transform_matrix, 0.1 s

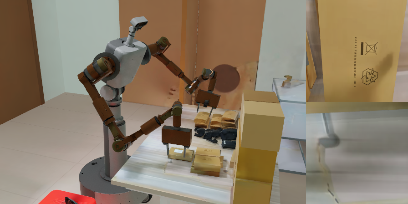R 612 -312 61, 0 0 -100, 99 12 0, 84. L 599 257 92, -17 -18 -97, -98 -9 19, 83. Base. Camera 1119 -1680 892, -40 85 -34, 90 43 0
right matrix: -0.117 0.993 0.005 0.612 0.993 0.117 -0.001 -0.312 -0.001 0.005 -1.000 0.061; gripper: 0.084
left matrix: 0.116 -0.979 -0.170 0.599 -0.980 -0.085 -0.177 0.257 0.159 0.187 -0.969 0.092; gripper: 0.083
base: 0.000 0.000 0.000

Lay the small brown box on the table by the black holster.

right matrix: -0.117 0.993 0.004 0.612 0.993 0.117 -0.001 -0.312 -0.001 0.003 -1.000 0.061
left matrix: 0.116 -0.975 -0.187 0.600 -0.979 -0.081 -0.185 0.257 0.166 0.205 -0.965 0.088; gripper: 0.084
